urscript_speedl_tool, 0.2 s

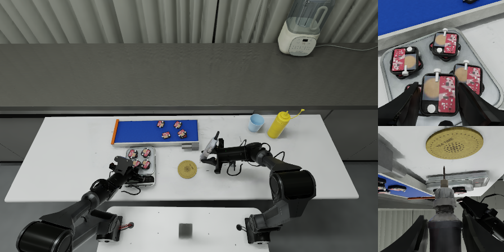R 65 806 395, -84 51 16, -19 -1 -98, 33. L -247 852 375, 23 65 72, 93 7 -36, 36. Camera 933, 0 82 57, 100 0 0

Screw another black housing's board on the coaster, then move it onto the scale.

speedl(in_tool([0.000, 0.000, 0.000, 0.00, 0.00, 0.00]), a=5) # right
rq_move(234) # right
speedl(in_tool([-0.050, -0.039, 0.023, 0.09, -0.12, -0.14]), a=5) # left
rq_move(191) # left
